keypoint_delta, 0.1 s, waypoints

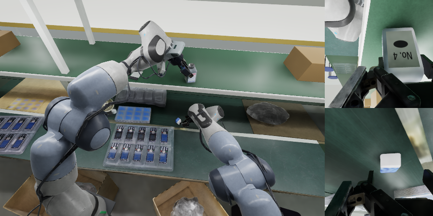R 177 928 701, -52 77 37, -59 -1 -80, 78. L 162 489 705, 68 73 10, -14 0 99, 59. Camera 987, 1 75 67, 100 -2 0

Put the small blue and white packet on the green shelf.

R480531524503498506497498498 L500500500496500528503500471
